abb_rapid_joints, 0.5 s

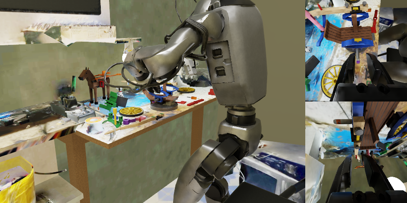R joints -115 -40 123 -42 -38 33 48, 254 -11 119, 55 23 -81, -26 96 9, 21. L joints -7 69 -9 -28 -28 27 -53, 199 111 84, 11 -72 -68, -98 -18 3, 22. Camera -363 749 302, 64 -71 -29, -74 -67 0
T_ROB_R: MoveAbsJ [-114.5,-40.0,123.3,-41.7,-38.4,33.2,47.9], vmax, fine, tool0;
T_ROB_R: g_MoveTo 21.3;
T_ROB_L: MoveAbsJ [-6.9,69.2,-9.1,-27.6,-28.2,27.0,-53.0], vmax, fine, tool0;
T_ROB_L: g_MoveTo 21.7;

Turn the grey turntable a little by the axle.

T_ROB_R: MoveAbsJ [-114.7,-40.0,123.4,-41.7,-38.6,34.0,48.5], vmax, fine, tool0;
T_ROB_R: g_MoveTo 21.6;
T_ROB_L: MoveAbsJ [-1.0,62.4,-0.5,-30.2,-19.9,31.9,-56.3], vmax, fine, tool0;
T_ROB_L: g_MoveTo 21.6;
